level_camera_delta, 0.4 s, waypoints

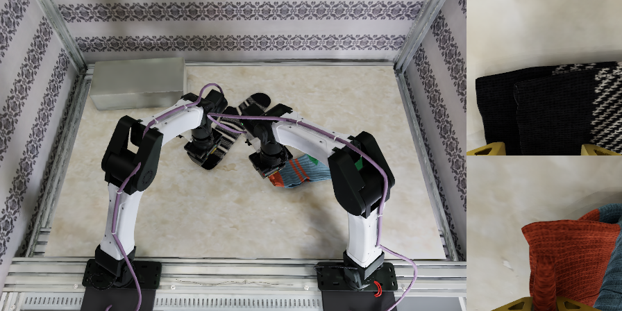R 87 898 451, 1 100 -3, 86 0 51, 8. L -102 944 534, 0 100 1, 60 0 80, 35. Camera 966, -2 87 49, 100 2 0

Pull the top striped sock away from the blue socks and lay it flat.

R500500500500500500492 L500500500500500500465
